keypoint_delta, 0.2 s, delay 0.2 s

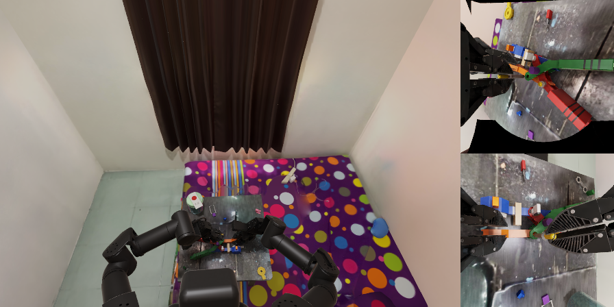R 55 1297 477, -50 87 -3, -5 0 100, 16. L -23 1225 471, 46 86 22, -43 0 90, 10. Camera 1335, 2 76 65, 100 -2 0

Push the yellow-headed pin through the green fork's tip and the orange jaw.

R500500500499500516500500484 L502503499501504490493503507
